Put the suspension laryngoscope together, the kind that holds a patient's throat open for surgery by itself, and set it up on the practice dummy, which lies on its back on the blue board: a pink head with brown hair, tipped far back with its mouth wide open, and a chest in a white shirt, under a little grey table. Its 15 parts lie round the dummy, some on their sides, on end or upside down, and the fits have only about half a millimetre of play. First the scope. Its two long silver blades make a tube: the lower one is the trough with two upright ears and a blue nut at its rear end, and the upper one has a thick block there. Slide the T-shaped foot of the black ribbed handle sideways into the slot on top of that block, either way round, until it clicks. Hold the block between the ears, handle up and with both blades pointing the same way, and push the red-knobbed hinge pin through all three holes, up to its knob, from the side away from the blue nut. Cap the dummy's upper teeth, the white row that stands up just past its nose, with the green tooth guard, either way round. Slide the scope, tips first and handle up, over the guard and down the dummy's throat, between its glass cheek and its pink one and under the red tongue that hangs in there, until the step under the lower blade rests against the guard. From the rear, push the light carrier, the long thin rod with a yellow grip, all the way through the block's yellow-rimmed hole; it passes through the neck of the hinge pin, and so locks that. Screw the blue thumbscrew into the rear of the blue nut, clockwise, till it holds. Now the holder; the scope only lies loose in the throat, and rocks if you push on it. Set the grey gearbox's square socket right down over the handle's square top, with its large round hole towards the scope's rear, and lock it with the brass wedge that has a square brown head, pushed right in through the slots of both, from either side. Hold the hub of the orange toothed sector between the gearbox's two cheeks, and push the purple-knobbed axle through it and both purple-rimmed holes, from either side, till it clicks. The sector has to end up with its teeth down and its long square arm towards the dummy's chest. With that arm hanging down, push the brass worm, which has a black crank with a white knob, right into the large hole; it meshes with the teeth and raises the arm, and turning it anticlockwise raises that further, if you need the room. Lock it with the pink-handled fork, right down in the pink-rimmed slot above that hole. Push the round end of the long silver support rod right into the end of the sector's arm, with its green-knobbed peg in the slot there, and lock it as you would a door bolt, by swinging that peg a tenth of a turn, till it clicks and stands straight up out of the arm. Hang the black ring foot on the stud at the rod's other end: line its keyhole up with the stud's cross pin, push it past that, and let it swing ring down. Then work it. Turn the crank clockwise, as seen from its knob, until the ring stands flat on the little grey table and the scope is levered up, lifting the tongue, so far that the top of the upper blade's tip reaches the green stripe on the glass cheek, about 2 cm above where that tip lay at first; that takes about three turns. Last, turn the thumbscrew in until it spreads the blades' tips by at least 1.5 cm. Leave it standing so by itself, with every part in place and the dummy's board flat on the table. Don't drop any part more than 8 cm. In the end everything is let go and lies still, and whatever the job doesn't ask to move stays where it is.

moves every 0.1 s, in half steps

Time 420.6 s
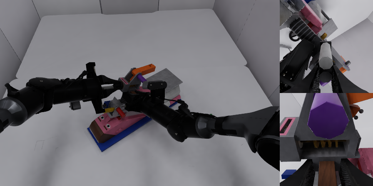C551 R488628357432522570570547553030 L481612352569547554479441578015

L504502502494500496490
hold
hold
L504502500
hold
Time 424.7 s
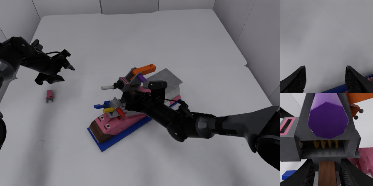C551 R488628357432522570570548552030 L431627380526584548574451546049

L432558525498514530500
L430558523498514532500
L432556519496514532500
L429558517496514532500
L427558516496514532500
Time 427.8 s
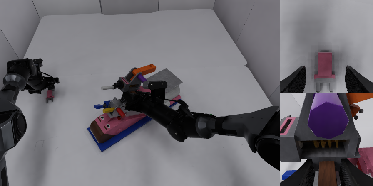C551 R488628357432522570570548552030 L398661389491593536597499525049

hold
L497514508
L495526514
L495530516
L497524508
L498518504
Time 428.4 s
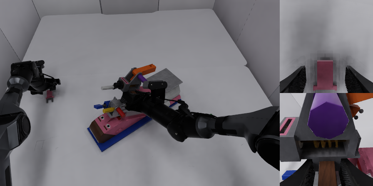C551 R488628357432522570570548552030 L397666392491592537597499525049

L498514502
L498514502
L498516502
L500518502
L500518502
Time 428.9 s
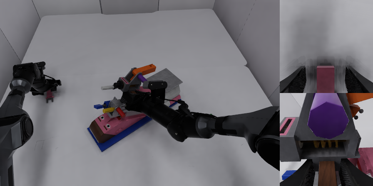C551 R488628357432522570570548552030 L396669394491592538597499525049

L500512500
L502506498
L502502496
L502500494498500500460
L502502494496500500460
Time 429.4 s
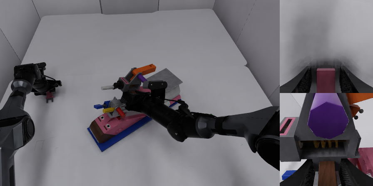C551 R488628357432522570570548552030 L396670394491592537597499525028

L502502494496500500465
L502500496498500500480
L502500498498500500480
L502500498498500500480
hold
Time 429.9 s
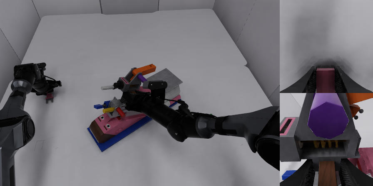C551 R488628357432522570570548552030 L396670393491593536597500525021

hold
hold
hold
L500460500502498502490
L498418498500496506490
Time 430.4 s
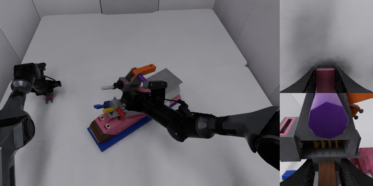C551 R488628357432522570570548552030 L396669393490593535597501525021

L495396516511492515490
L493384534524488524490
L500394546534490527490
L508400553540492527490
L516402555544498525490
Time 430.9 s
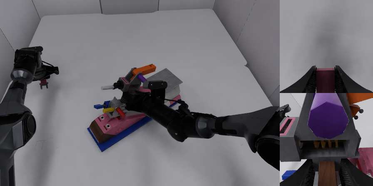C551 R488628357432522570570548552030 L395649400473583548594512532021

L522398554546502524490
L534394553547508520490
L544390550547512518490
L559388545547516516490
L569388539545520512490
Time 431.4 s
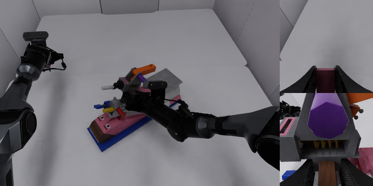C551 R488628357432522570570548552030 L402630409466561571594517530021

L582390532543524509490
L590392527544528507490
L601396518540532503490
L610400510538536501490
L616406499534538499490
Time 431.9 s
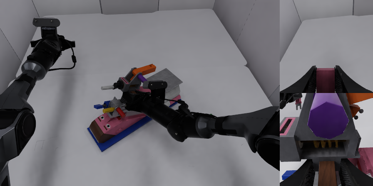C551 R488628357432522570570548552030 L420611414480539590598515515021

L621410491532540498490
L614426485526538496490
L604438480520536496490
L594448477516534495490
L588454473514532495490
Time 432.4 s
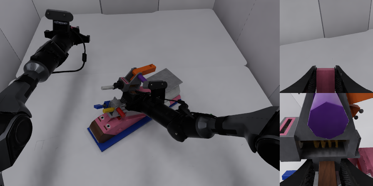C551 R488628357432522570570548552030 L441598411503525597599513494021

L589458469512532495490
L591458465510534495490
L566468473508524495490
L565472469506524494490
L571474463504526494490
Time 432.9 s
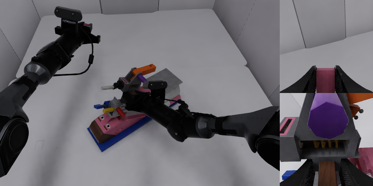C551 R488628357432522570570548552030 L454593406520519596597512477021

L582474456504532494490
L563478465504524494490
L563480459502526494490
L568482453500528494490
L576482446498532494490
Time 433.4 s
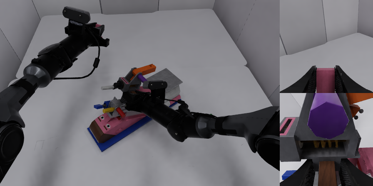C551 R488628357432522570570548552030 L467590399537517591592511461021

L560484456500524496490
L560488452498524494490
L562490445496526494490
L571492435494530494490
L574494427494534496490
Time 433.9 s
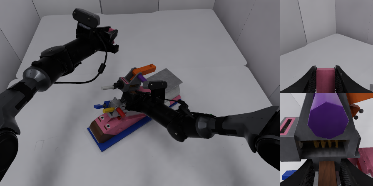C551 R488628357432522570570548552030 L479588389552518583583509446021

L572496423494534496490
L568498423492534495490
L562504419490532497490
L558508418488532497490
L550510424488528499490
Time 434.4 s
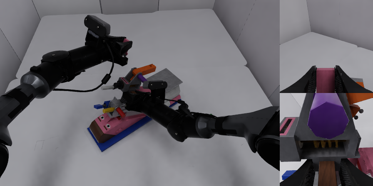C551 R488628357432522570570548552030 L491589375569522569570506429021

L539506439490522497490
L524514450492516497490
L513520459494512498490
L507522466496510498490
L504518472498508496490
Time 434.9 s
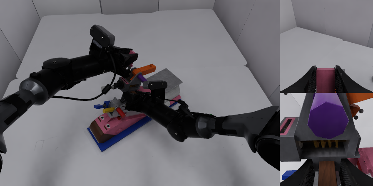C551 R488628357432522570570548552030 L495593367575525561563503422021

L502510476498506496490
L500506480498504496490
L499504482498504496490
L499504482498504496490
L497504482498504494490
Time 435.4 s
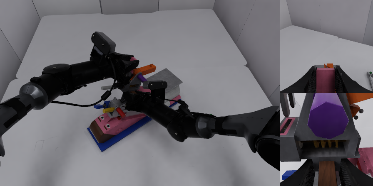C551 R488628357432522570570548552030 L496597363577526558560503420021

L497500486498502494490
L499496490
L499492492
L498492494
L498492494
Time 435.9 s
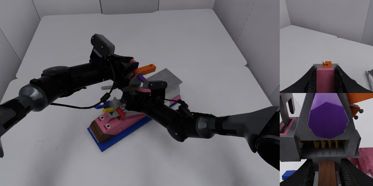C551 R488628357432522570570548552030 L495598363577526558559502420021

L498492494
L498492496
L500496498
hold
hold
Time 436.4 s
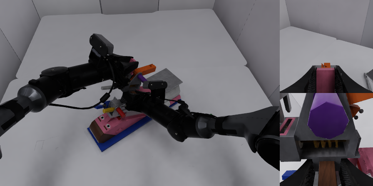C551 R488628357432522570570548552030 L495597362578525558560501420021

hold
hold
L496504496
L492508493502502498490
L492508493
L494504498
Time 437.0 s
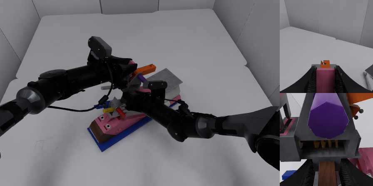C551 R488628357432522570570548552030 L494598361578524557559501419021

hold
hold
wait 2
L498506498
L496510496500500498490
L498508498
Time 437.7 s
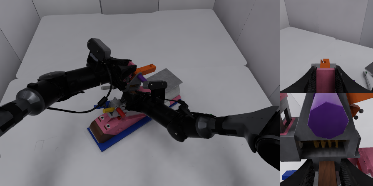C551 R488628357432522570570548552030 L494599361579523557559501419021

L498504500
hold
hold
hold
L498508498
L496512498
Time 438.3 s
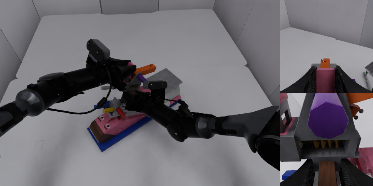C551 R488628357432522570570548553030 L493599361579523558559501419021

L494514498
L494514496
L494516496
L494516496
L494516496
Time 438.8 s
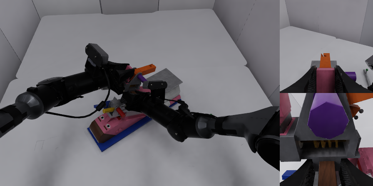C551 R488628357432522570570548553030 L492602360579522558559501419022

L494516496
L496516496
L498512498
L498508498
L500508500
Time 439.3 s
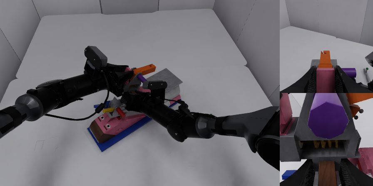C551 R488628357432522570570548553030 L492603359579522558559501419022

L500508500
L500506500
L500506500
L500506500
L500506500
L500506500
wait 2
R500500500500500500516 L500504500500500500514
R500500500500500500516 L500502500500500500514
R500500500500500500513 L500502500500500500511
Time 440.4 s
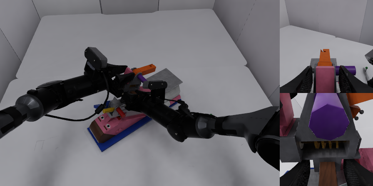C551 R488627357432522570570549553044 L491604359579522557559500419033

hold
hold
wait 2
R520496479 L477486484
R541490457 L456476467502500498500
R539494459 L458474467
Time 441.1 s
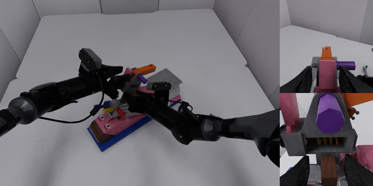C551 R492625354432521570570549553044 L487603357578522558560500420034

R543488457498502498500 L493456487510502497500
R548482456496504496500 L525440508517500493500
R556476448494506496500 L543426517521500492500
R541488461494504494500 L535436517519500493500
R556480456490506493500 L552432528519494491500
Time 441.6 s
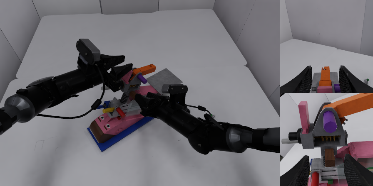C551 R501618346434521572571549550044 L491592358580512559559506420034

R574468448486510495500 L573426538519490487500
R582464446484514497500 L587436537515488487500
R580472452482514499500 L586452533509488489500
R573482458480512498500 L582466528503488492500
R548498470484506497500 L555480520500490496500
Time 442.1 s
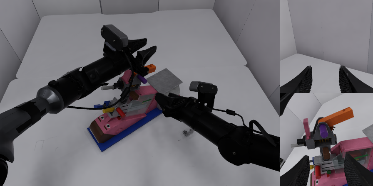C551 R516607337440525576574555540044 L508582364576501565565507424034

R549500468482506499500 L555500514496490500500
R557496462480508502500 L563514511492490503500
R570492455478508504500 L577524510488490503500
R549502466482506503500 L558516504492492503500
R545502461482504503500 L550528498489494507500
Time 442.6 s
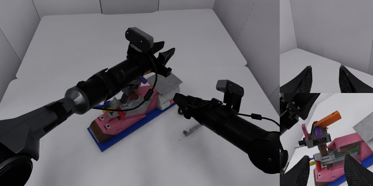C551 R526601331443529577572561531044 L520586366573506569568503427034

R550498454479502506500 L550540496487494511500
R558490444477502510500 L559550493483494513500
R539500457481500507500 L545536493487496509500
R536500455483498509500 L539542487487496511500
R538496449483498511500 L539548483485498515500
